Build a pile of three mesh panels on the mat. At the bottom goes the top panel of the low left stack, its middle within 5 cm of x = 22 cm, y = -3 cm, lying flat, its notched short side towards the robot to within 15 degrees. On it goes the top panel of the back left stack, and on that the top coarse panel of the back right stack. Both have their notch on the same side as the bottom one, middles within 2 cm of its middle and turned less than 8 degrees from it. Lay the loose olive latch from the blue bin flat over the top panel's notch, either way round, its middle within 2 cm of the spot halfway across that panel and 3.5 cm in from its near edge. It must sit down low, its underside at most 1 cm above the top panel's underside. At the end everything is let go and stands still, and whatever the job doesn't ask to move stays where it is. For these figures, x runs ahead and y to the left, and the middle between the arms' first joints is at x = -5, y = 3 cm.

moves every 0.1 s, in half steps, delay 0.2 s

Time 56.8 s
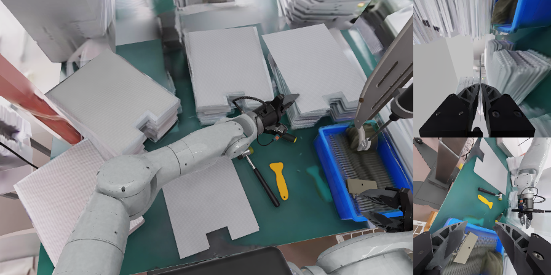C566 R599659283444573540461435565057e600542269 L571660365582503557497600499002e458627284

L500496500
L500494500
L500494500
L499496501
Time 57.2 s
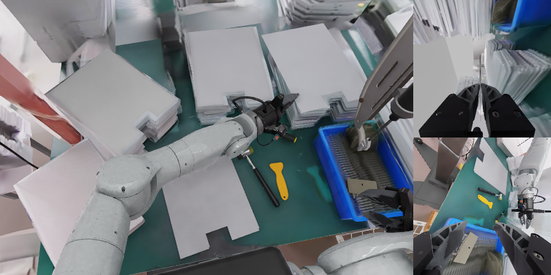C566 R599659283444573540461435565057e600542269 L571660365582503557497600499002e458627284

L500496503
L501496501
L500496500
L500496500
L500496500
L499496501
L499496501
L490496495
L479494489
L474494489
L477494486
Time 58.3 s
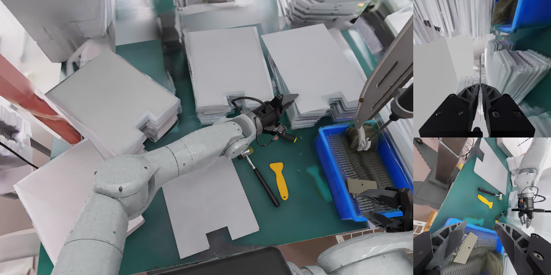C566 R599659283444573540461435565057e600542269 L569659364582503557498600498002e456627284

L475494484
L475496484
L475496484
L478496485
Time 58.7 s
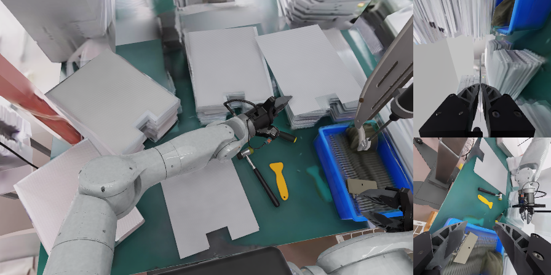C566 R599659283444573540461435565057e600542269 L563659362582503557498600498002e448626284

L480498480
L481500479
L482500476
L480498478
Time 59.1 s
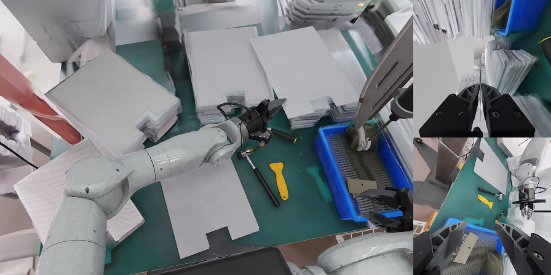C566 R599659283444573540461435565057e600542269 L559658358582503557498600498002e442626283

L480498478
L480498478
L482498476
L483498478
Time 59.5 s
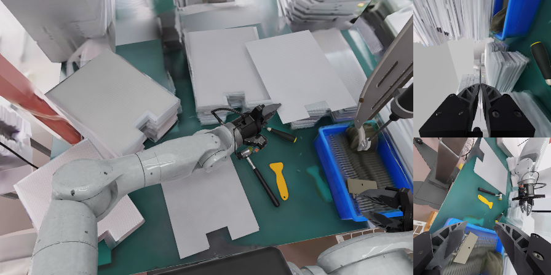C566 R599659283444573540461435565057e600542269 L554658354582503557498600498002e436626281

L483498478
L483498478
L482498476
L483498475
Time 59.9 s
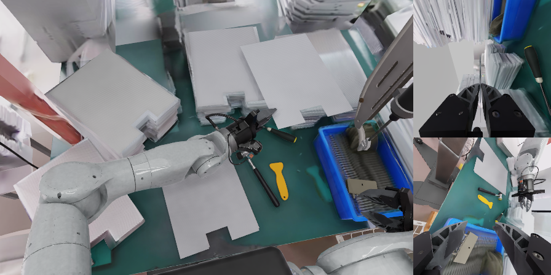C566 R599659283444573540461435565057e600542269 L550658349582503557498600498002e431625279

L482498476
L483498475
L482500476
L483500475
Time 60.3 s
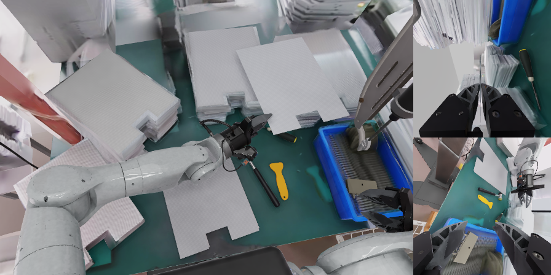C566 R599659283444573540461435565057e600542269 L547658345582503557498600498002e427625277

L490500485
L490498485499502501499
L486498481
L482498476
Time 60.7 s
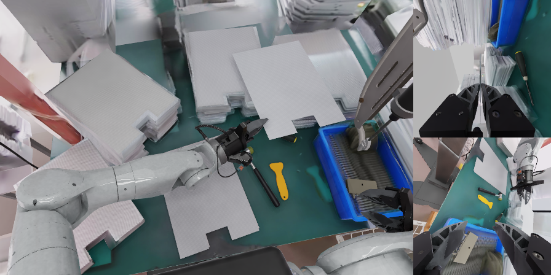C566 R599659283444573540461435565057e600542269 L543658341583503556497600498002e422624275

L483500475
L482500476
L482500476
L482500476
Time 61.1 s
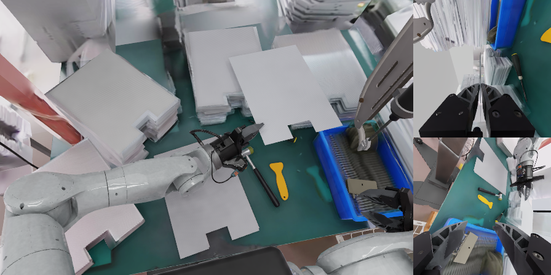C566 R599659283444573540461435565057e600542269 L540658337583504556497600498002e419624273

L482498476
L490498485
L490498485
L486498481
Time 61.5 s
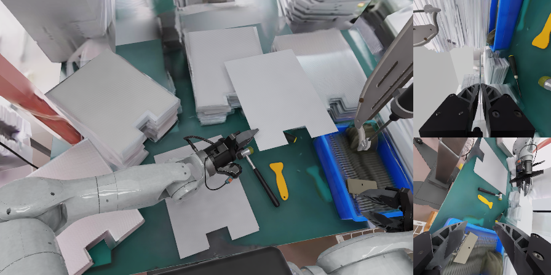C566 R599659283444573540461435565057e600542269 L537659333583504556497600498002e415623271

L482500476
L483500475
L482500476
L482500476
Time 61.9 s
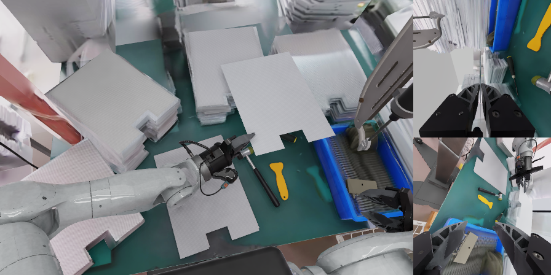C566 R599659283444573540461435565057e600542269 L533658329583504556497600498002e411622268

L482500476
L483498475
L490498485
L490500485
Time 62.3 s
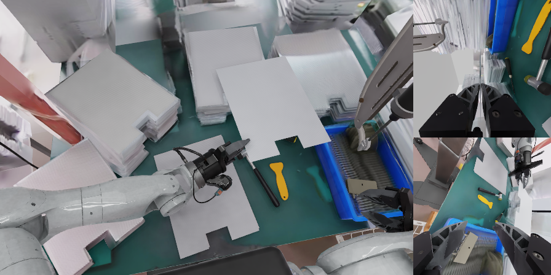C566 R599659283444573540461435565057e600542269 L529659324583504556497600498002e408621265

L484498479
L482500476
L482500476
L482500476
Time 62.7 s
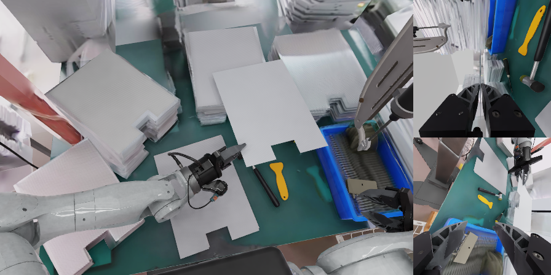C566 R599659283444573540461435565057e600542269 L526659321583504556497600498002e405620262

L482500476
L482498476
L482498476
L490498485
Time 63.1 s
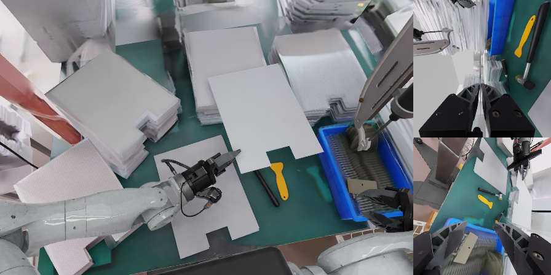C566 R599659283444573540461435565057e600542269 L522659317583504556497600498002e402619259

L490500485499500501499
L486498481
L482500476
L482498476
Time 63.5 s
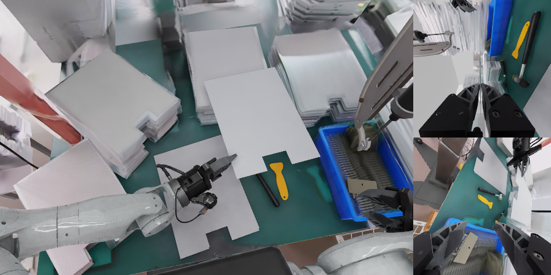C566 R599659283444573540461435565057e600542269 L520659313583505556496600497002e399618255

L482500476
L483498478
L482500476
L482498476
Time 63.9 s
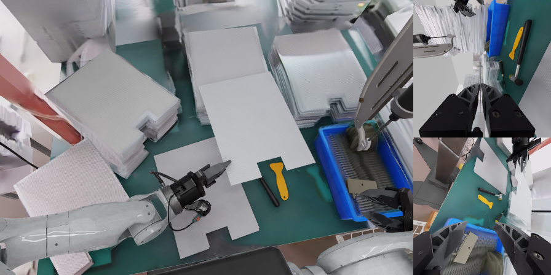C566 R599659283444573540461435565057e600542269 L515659308582505556496600497002e396616251

L490500485
L490498485
L487498479
L483500475
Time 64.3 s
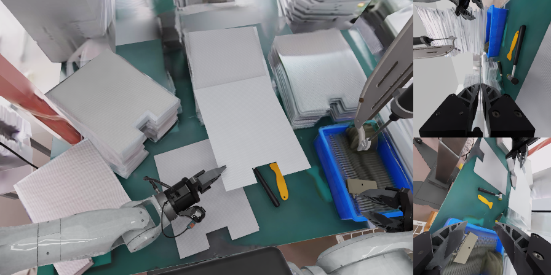C566 R599659283444573540461435565057e600542269 L512659305582505556496600497002e394614247

L483498475
L482500476
L482500476
L482500476
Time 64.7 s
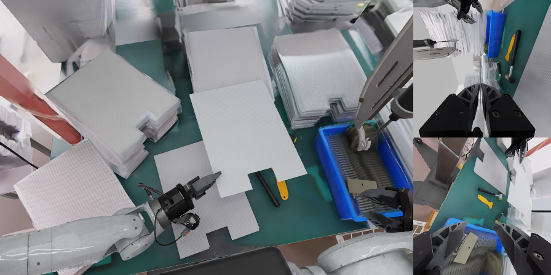C566 R599659283444573540461435565057e600542269 L509659301582505556496600497002e392613243

L482498476
L490498485
L490498485
L487498479
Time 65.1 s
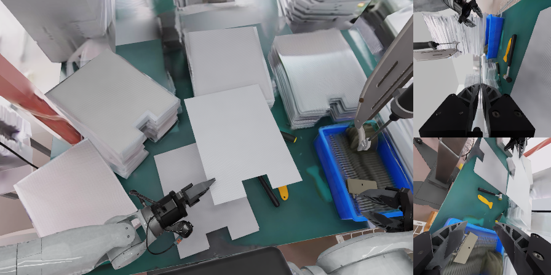C566 R599659283444573540461435565057e600542269 L505659297582505556496600497002e389610237

L483500478
L482500476
L482500476
L482498476
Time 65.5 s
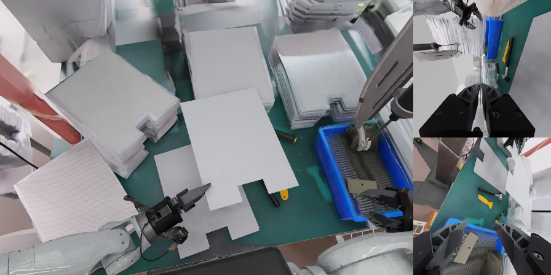C566 R599659283444573540461435565057e600542269 L501659292582505556496600497002e388608232

L483498475499500501499
L483498478
L491498487
L490498485
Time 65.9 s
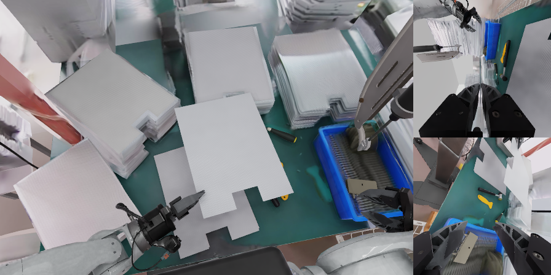C566 R599659283444573540461435565057e600542269 L498659288582506556495600497002e387606227

L486498481
L483500478
L482500476
L482500476
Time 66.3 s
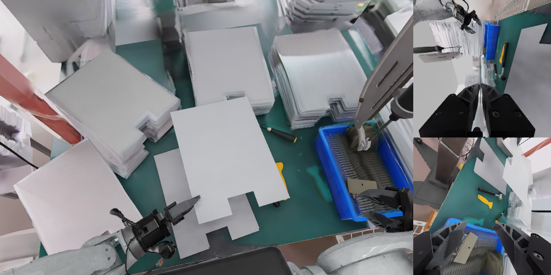C566 R599659283444573540461435565057e600542269 L495659285582506556495600497002e386604222

L482500476
L483500475
L483500475
L484504476499500501499
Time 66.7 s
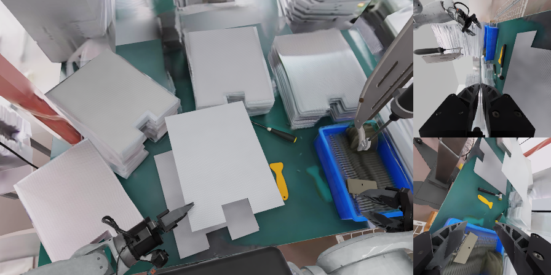C566 R599659283444573540461435565057e600542269 L491659280582505556495600497002e386601216

L484508476497500503499
L484510476497500503499
L484510476
L483512475498500504499
